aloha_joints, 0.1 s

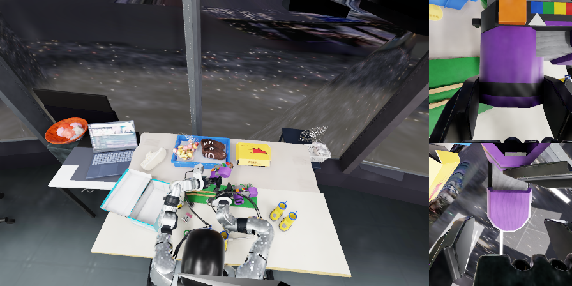R joints -83 -38 94 -12 -80 67 62, 407 -38 214, 100 7 -4, -1 68 73, 69. L joints -75 26 -6 39 -88 67 21, 432 14 168, 56 -65 -51, -23 -72 65, 50. Camera -85 -15 1019, 67 5 -74, 11 -99 3
[-1.302, 0.461, -0.099, 0.673, -1.541, 1.163, 0.363, 0.60, -1.454, -0.665, 1.638, -0.212, -1.402, 1.165, 1.074, 0.83]

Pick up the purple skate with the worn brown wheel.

[-1.302, 0.461, -0.099, 0.673, -1.541, 1.163, 0.363, 0.10, -1.445, -0.614, 1.564, -0.064, -1.231, 1.077, 0.888, 0.82]
